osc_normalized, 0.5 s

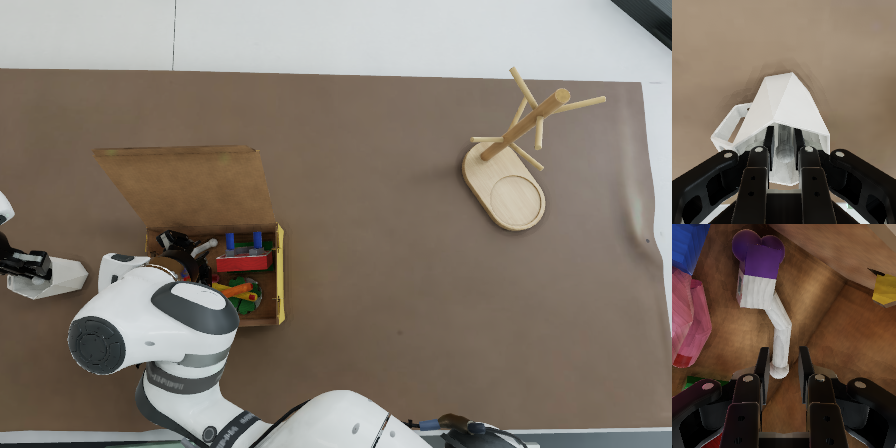R 515 266 39, 37 4 -93, 79 52 34, 24. L 465 544 86, -29 -1 -96, 0 -100 1, 20. Camera 462 0 751, 15 -2 -99, 1 -100 2

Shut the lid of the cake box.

[-0.132, -0.071, 0.434, 0.001, 0.006, 0.000, 0.44, 0.026, -0.151, 0.481, 0.026, -0.082, -0.185, 0.53]
